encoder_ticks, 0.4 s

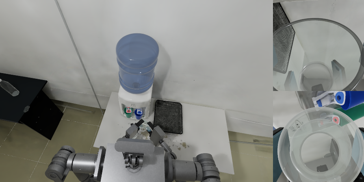R joints 73 -102 50 111 -6 -23 -89, 331 -88 241, 78 61 -14, -28 13 -95, 61. L joints -60 -110 148 -104 50 14 -101, 346 -30 248, 75 -66 -6, 2 -7 100, 82. Camera -104 -18 1386, 55 3 -83, 7 -100 0
2876,890,2612,3311,1980,1787,1039,61,1365,795,3731,866,2613,2212,897,82

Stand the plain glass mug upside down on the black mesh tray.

2882,902,2617,3310,1990,1798,1044,54,1367,810,3734,849,2613,2217,897,82
